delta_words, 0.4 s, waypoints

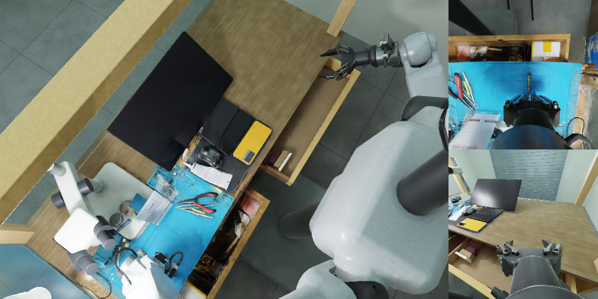R 355 975 618, -80 58 16, 21 1 98, 89. L -208 1044 -75, -3 100 3, -53 1 -85, 9. Camera 1059, 0 96 29, 100 0 0

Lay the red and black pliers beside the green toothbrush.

L right 5 up 13 away 5 ccw 1 open 11
